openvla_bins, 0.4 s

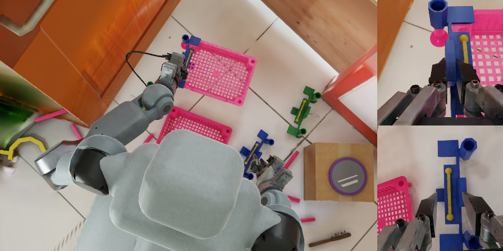R 248 117 1682, -4 -42 91, 81 52 28, 32. L -23 -239 1673, 24 -55 80, 94 32 -6, 10. Camera 1792, 0 -16 -99

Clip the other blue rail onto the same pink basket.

131 138 132 124 126 129 79 129 129 128 128 129 128 0
